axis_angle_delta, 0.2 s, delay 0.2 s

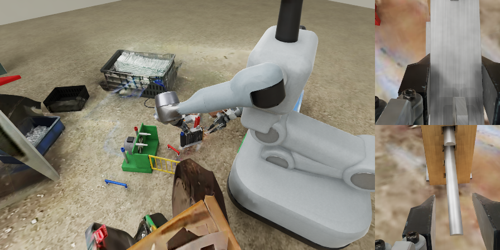R 285 -138 66, 53 64 -56, 77 -63 1, 28. L 374 -28 108, -36 -44 -82, -77 63 0, 29. Camera -36 773 1090, 34 -62 -71, -88 -48 0

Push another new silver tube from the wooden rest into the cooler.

right position: -1.0 -1.1 -0.5; rotation: 0.81 0.58 -0.06 0.4; gripper: 2.8
left gripper: 0.0
